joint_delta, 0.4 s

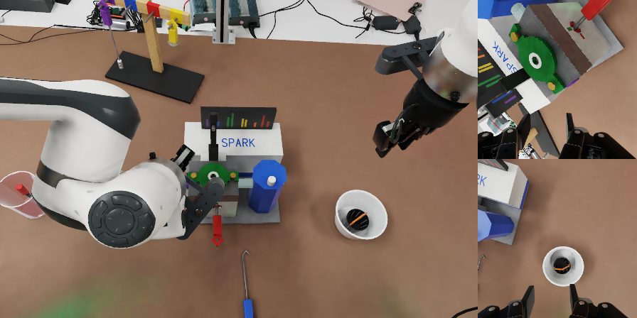R joints 50 -28 -17 -137 -7 110 17, 345 -314 325, 0 0 -100, 37 -93 0, 46. L joints -14 -1 -45 -138 64 147 17, 343 94 210, 62 -9 -78, -60 58 -54, 46. Camera 12 5 848, 49 -5 -87, 1 -100 7

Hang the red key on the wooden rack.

R500500500500500500500499 L397672447592547310752501
